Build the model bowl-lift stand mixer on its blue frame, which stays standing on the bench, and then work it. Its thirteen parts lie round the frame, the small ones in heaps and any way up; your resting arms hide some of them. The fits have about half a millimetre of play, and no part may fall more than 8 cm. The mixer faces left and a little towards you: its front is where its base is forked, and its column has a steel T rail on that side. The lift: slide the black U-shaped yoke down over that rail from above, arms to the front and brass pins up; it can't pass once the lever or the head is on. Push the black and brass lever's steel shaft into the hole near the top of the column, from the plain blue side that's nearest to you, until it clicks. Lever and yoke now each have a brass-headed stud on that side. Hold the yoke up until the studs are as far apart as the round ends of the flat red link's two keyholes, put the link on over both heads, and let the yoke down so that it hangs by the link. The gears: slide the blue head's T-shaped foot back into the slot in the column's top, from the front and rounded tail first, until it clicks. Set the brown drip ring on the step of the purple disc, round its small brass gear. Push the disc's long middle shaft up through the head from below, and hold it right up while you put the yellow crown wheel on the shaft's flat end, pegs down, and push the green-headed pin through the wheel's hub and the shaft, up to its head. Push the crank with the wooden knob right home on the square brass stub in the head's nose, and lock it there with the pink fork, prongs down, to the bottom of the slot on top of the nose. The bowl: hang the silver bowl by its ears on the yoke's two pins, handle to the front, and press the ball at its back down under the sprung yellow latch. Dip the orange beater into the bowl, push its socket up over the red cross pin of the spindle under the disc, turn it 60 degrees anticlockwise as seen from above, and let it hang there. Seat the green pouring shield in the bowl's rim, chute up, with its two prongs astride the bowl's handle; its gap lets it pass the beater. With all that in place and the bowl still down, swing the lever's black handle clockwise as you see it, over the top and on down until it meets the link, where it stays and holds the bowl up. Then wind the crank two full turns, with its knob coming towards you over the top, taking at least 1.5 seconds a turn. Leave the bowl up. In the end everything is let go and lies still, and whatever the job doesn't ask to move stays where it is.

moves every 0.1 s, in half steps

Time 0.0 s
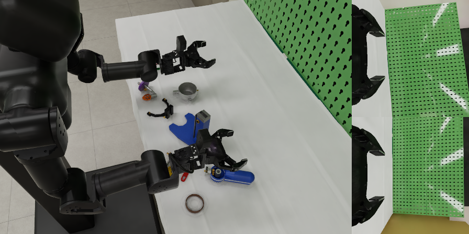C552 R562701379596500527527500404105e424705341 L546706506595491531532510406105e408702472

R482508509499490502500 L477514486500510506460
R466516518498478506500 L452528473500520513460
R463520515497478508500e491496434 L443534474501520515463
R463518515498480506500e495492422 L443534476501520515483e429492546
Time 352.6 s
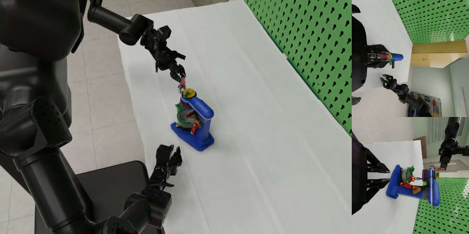C552 R502745402530532590595500468015e456674294 L509698452556525421419499442014e397662521

L498518499
L498514499
L498512499
L498510499
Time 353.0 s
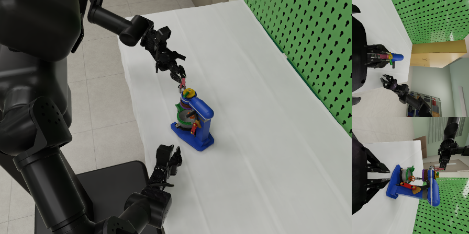C552 R502745402530532590595500468015e456674294 L509699452556524421419499442014e398662521

L498510499
L498512499
L498512499
L498510499
L498510499
L498512499
L498512499
L498510499
L498510499
L498510499
L498510499
L498510499
L498512499
L498512499
L498510499
L498504499
L500498500
L500492500500500500490
L500484500
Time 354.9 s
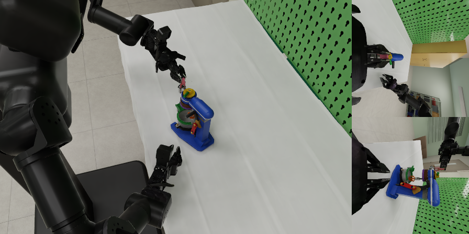C552 R502745402530532590595500468015e456674294 L509698451556524421419498442014e398662521

L501488503
L501496503
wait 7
L497502501
L496502501498500499490
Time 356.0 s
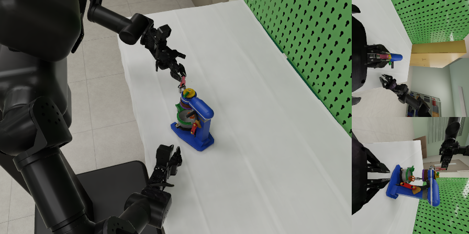C552 R502745402530532590595500468015e456674294 L509696452556524421419499442014e397661521

L496502501
L497506501
L500504500
hold
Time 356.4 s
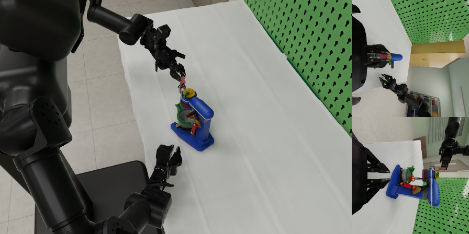C552 R502745402530532590595500468015e456674294 L508697452556524421419499442014e397661521

hold
hold
hold
hold
hold
L498502499
L497502501499500502490
hold
hold
hold
hold
hold
hold
hold
hold
hold
L501500498
L501500496
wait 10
L499500502
hold
L501500503503500499490
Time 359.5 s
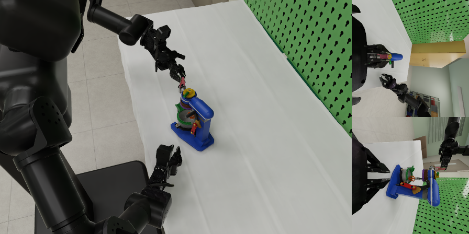C552 R502745402530532590595500468015e456674294 L508697452556524421419498442014e397662521

hold
L499504502
L499510502
L499514502
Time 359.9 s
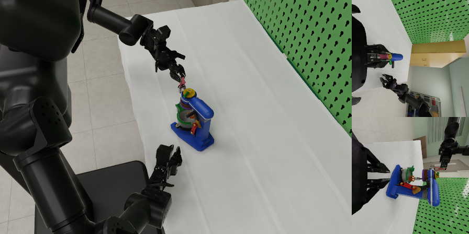C552 R502745402530532590595500468015e456674294 L508698452556524421419499442014e397662521

L500518500
L500514500
L500508500
L498504499
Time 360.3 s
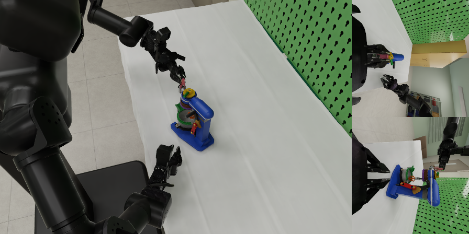C552 R502745402530532590595500468015e456674294 L508700452556524421419499442014e397663521

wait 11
L500508500
L500514500
L502512501
L502510501
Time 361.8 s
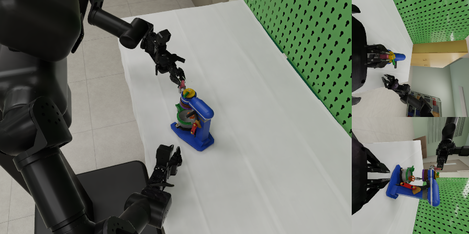C552 R502745402530532590595500468015e456674294 L508702452556525421419499442014e398664520

L502512501
L500508500
L500508500
L502508501
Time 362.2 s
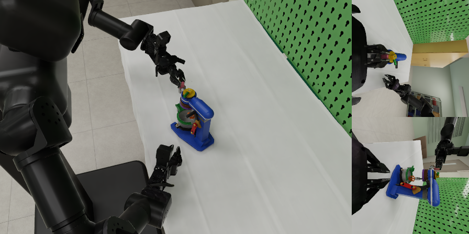C552 R502745402530532590595500468015e456674294 L508704452556524421419499442014e398665520

L502508501
L500506500
L500506500
L500506500
L500506500
L500506500
L500506500
L500506500
L500506500
L500506500
L500506500
L500506500
L500506500
L500504500
L500502500
L500502500500500500518
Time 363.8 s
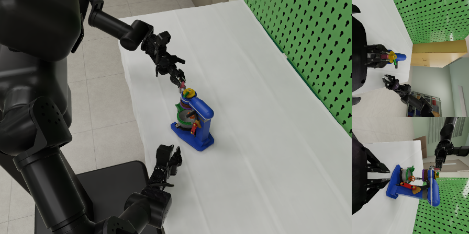C552 R502745402530532590595500468015e456674294 L508704452556524421419499442015e398665520

L500502500500500500518
L500502500500500500514
hold
hold
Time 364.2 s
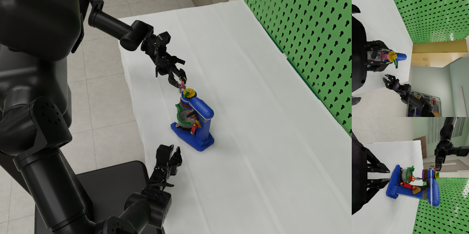C552 R502745402530532590595500468015e456674294 L508704452556524421418499442030e398665520

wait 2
L490494518
L481490531
L485494525
L485494518
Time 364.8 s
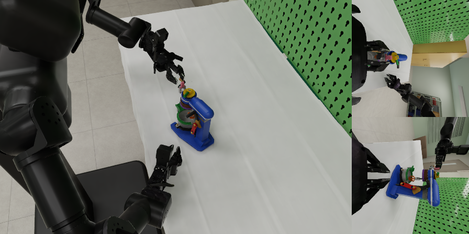C552 R502745402530532590595500468015e456674294 L506703456556524421419499442030e395662521

L483492519
L484492522
L486494516
L487494513
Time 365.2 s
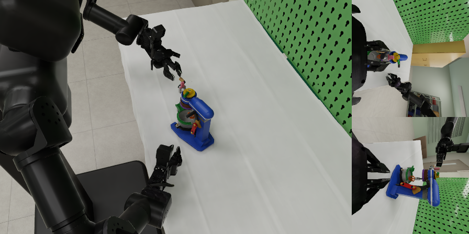C552 R502745402530532590595500468015e456674294 L503702460556524421419499442030e393659522

L490496511
L490496509
L492494512
L492494510
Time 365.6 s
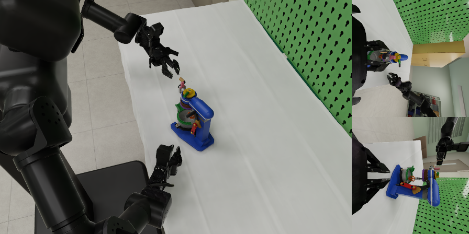C552 R502745402530532590595500468015e456674294 L501701462556524421419499442030e391658523

L494496504
L496498501
hold
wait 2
R504480508499508496500 L484520509494504506500
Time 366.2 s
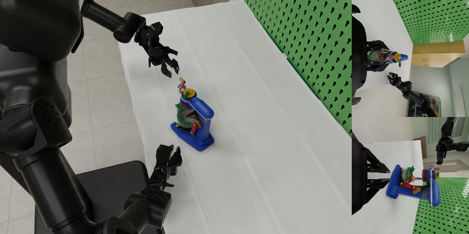C552 R502744402532533589594499466015e456674294 L500701463555523420418498443030e391657523

R506462515498516489500 L468544521488508511500
R504456518498516489500 L466556526489506513500
R504454518499516489500 L464558524489506513500
R506450519498518487500 L462558525487508513500
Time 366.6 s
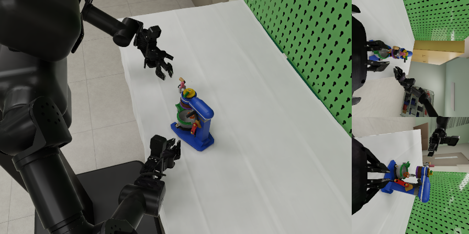C552 R503736405546531583588491454015e455672292 L493711467548520415415487449030e390660522

R504454518498516489500 L464556524487508513500
R504454518498516489500 L466556524487506513500
R507452517498520487500 L466558526487506513500
R504454518499516489500 L466556524490506511500
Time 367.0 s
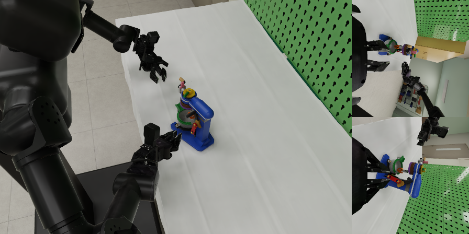C552 R505728408560529575580482443015e456672292 L485721472541516410414475456030e391666520

R503452522498516489500 L483532513496504507500
R507452522498518487505 L496510505
R503452522499514489500
R502474513500508494500
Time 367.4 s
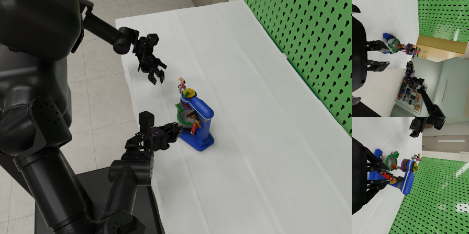C552 R506720411570525567572475435020e457673295 L484724473540515410414473457030e391667519

R502476511500506494500e496512507
R504478508498510493500
R499478508501508496500
R499484508501506498500
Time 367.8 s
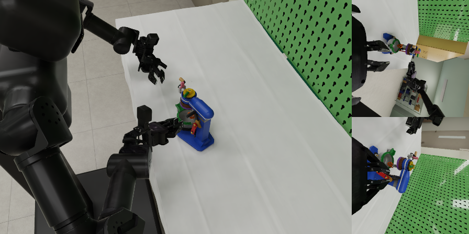C552 R506716413575523563567472431020e457675296 L484724474540516410414473457030e391667519

R502486507499506496500
R501484509499506496500
R502484507499506496500
R502482507
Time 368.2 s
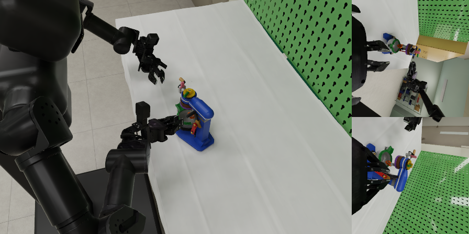C552 R506713414578521559563470428020e457676298 L484724474540516410414473457030e391667519

R501490503
R504494501
hold
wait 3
R521504513502502501500
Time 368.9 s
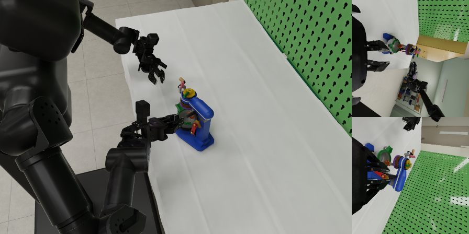C552 R507712415578521559563470428020e458677299 L484724474540516410414473457030e391667519

R542510527505504504500
R543508529
R534506524
R524502510511502506500
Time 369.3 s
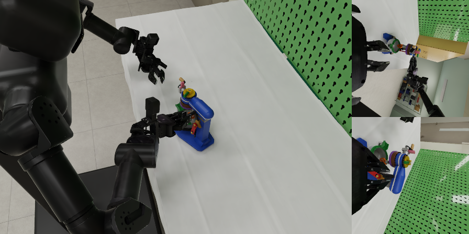C552 R515714420578521559562474426020e460680304 L484724474540516410414473457030e391667519

R519496500519504513500
R515500488523508519500
R512500483526508522500
R511504480528508522500
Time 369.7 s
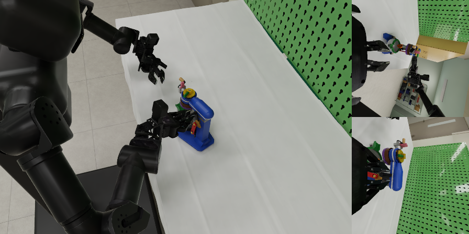C552 R518713418578520559561497421020e458681303 L484724474540516410414473457030e391667519

R512504479528510522500
R512508479528510522500
R512510479528508522500e470516494
R512512479528508522500e470518496
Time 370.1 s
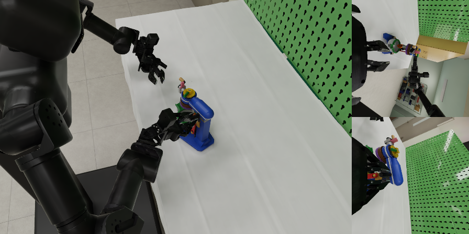C552 R520712415578520559555524420021e453683302 L484724474540516410414473457030e391667519

R512514479528510522500
R512516479528510524500
R511518480528510524500
R511522480526510522500
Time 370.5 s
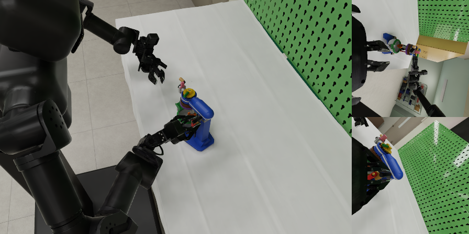C552 R522714412578519559544550425021e449686302 L484724474540516410414473457030e391667519

R508522482526510524500
R508526482528508524500
R506526483528508524500
R506528483526510524500
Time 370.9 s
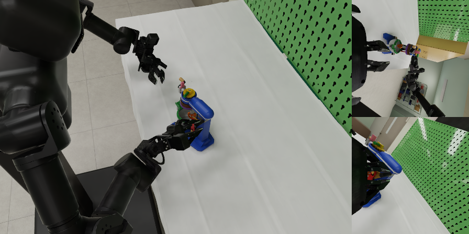C552 R524716410578519559530571436021e445688303 L484724474540516410414473457030e391667519

R505528487528510524500
R502532488528508524500
R501532490528508524500
R499534491527508526500e466520512
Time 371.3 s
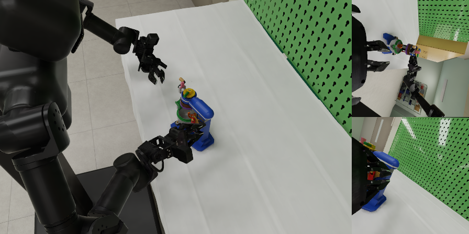C552 R526720408579519559514587453021e441691305 L484724474540516410414473457030e391667519

R498532493528508524500e466520512
R496534494528510524500
R495534496527508526500
R492532497528508524500
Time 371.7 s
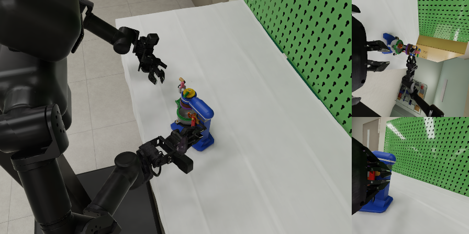C552 R526724407579519558497596472021e436694308 L484724474540516410414473457030e391667519

R492530499528508524500
R491532501528508524500
R490530503528508524500
R490530505528508524500
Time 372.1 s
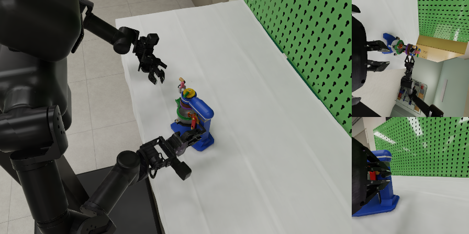C552 R526728408579520558480598494021e432697311 L484724474540516410414473457030e391667519

R489528507528506524500
R487526508530506525500
R487522508530508523500e467514522
R485522512528508522500e464516526
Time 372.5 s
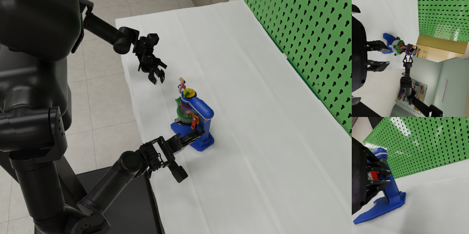C552 R524732410579520558464592517021e427699314 L484724474540516410414473457030e391667519

R485522512528508524500
R485518512530508525500
R485516512530508523500
R485514512528508522500
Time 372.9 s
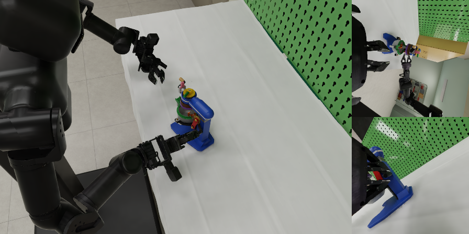C552 R522735413579521558451579538021e422701319 L484724474540516410414473457030e391667519

R488512511526508522500
R491508508516504514500
R492508506515504512500
R491508508518506515500
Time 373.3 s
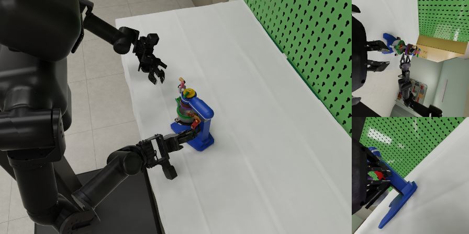C552 R520736415578521558445566550021e419702322 L484724474540516410414473457030e391667519

R489508509518506515500
R491504508515504512500
R492504506513504511500
R495504502508502507500e503498497
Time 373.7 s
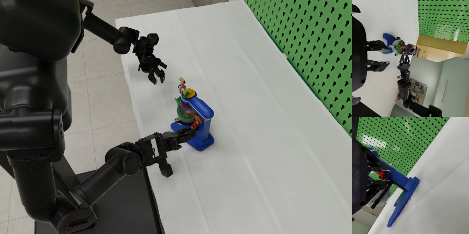C552 R519736416579521558441556559021e417703324 L484724474540516410414473457030e391667519

R496502501e507498492
hold
hold
hold
R485498488498500499500
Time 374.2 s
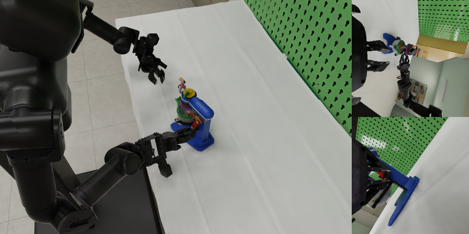C552 R518736416578521558441555559021e417703323 L484724474540516410414473457030e391667519

R472494478497500497500
R464496475
R469498479
R477498481
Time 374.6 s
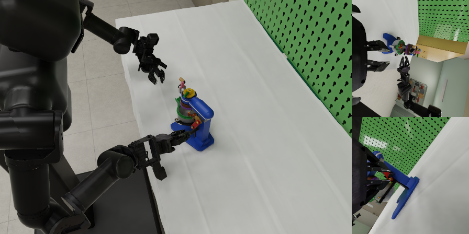C552 R513734412578521558442557558021e413701318 L484724474540516410414473457030e391667519

R481500483
R484500486
R487498487
R487498487
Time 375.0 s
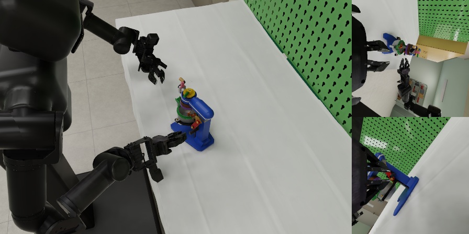C552 R510734410578521558442557558021e410700316 L484724474540516410414473457030e391667519

R487500487
R487500489
R492500493
R498500495
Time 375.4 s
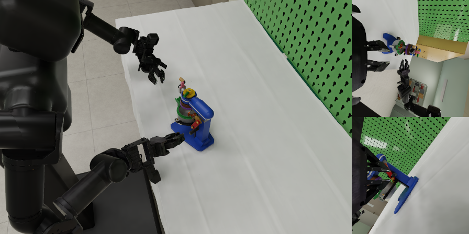C552 R508733409579521558442557558021e409699314 L484724474540516410414473457030e391667519

hold
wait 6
R494494498493492489500 L523482493500492487500
R491488497486484478500 L548464489498486476500
R492494497490488486500 L534470486498492482500
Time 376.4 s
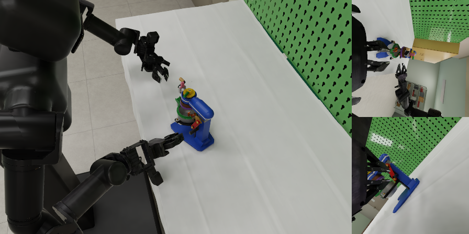C552 R507732408577518561443564552021e410698310 L489720473546512412414480453030e392668518

R494492498488486485500 L534472486498490482500
R490484499484480478500 L549460487498486476500
R494490498491486484500 L534470486498492482500
R492490499491488484500 L536470487498492482500
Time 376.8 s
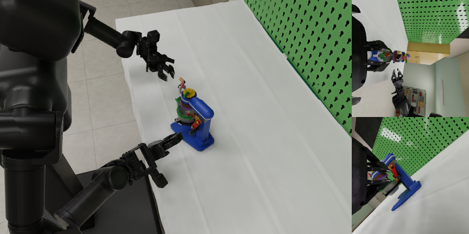C552 R505730407572514568447575540021e414695304 L497714471554504416416492446030e394671516

R490488499484482478500 L550460490500486475500
R494490498489488483500 L537468490498490480500
R494490498489486483500 L514486496498496493500
R488486498484480478500 L504498499
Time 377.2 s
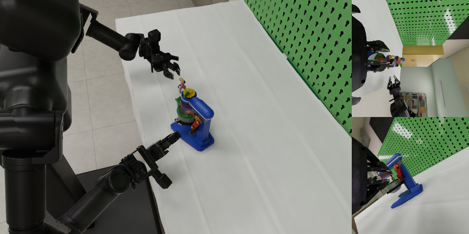C552 R503727406565511575455585527021e418692299 L503709470559498419419500441030e395674515

R491484495482480473500
R489484496484480473500
R487484495484478473500
R489482494482478473500
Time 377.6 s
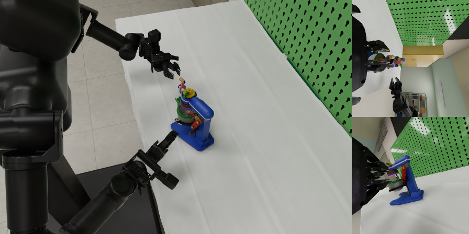C552 R501724405555509583470595509021e423687293 L503709470559498419419500441030e395674515

R491482497482478473500
R489482496484478473500e520478479
R489482496484478473500e519478481
R492482493482480473500
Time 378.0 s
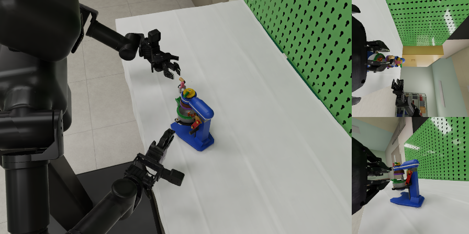C552 R498721404543511589490599493021e428682289 L503709470559498419419500441030e395674515

R494482494482480473500
R494482494482480473500
R491480495482478473500
R491480495482478473500
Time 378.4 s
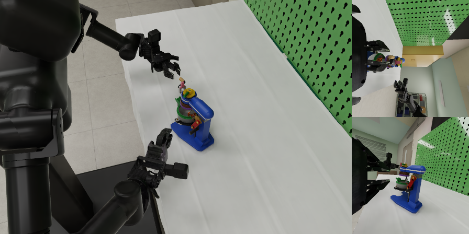C552 R495717403532516594511597480021e433676285 L503709470559498419419500441030e395674515

R494482494482480473500
R491482495484480473500
R497486497491488484500
R499486497493488485500
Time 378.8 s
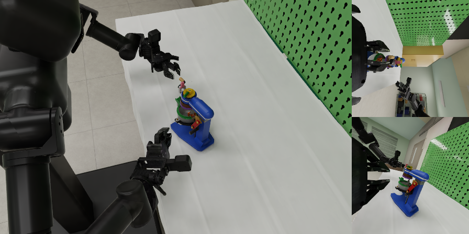C552 R494715402523521595529592473021e437671282 L503709470559498419419500441030e395674515

R492488497489486482500
R497486497489488483500
R495488496489486483500
R495486496488486481500
